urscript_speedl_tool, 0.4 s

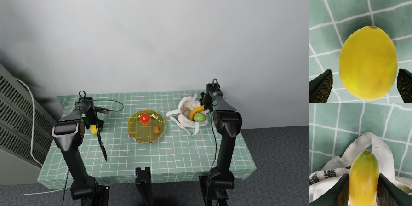R 340 824 615, 7 99 15, 25 13 -96, 31. L -380 843 467, -8 99 -15, 98 5 -19, 75. Camera 889, 0 78 62, 100 0 0

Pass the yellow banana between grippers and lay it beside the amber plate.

speedl(in_tool([-0.010, -0.061, -0.216, 0.45, 0.09, -0.07]), a=5) # right
rq_move(204) # right
speedl(in_tool([0.018, 0.203, -0.150, -0.04, 0.60, 0.16]), a=5) # left
rq_move(63) # left
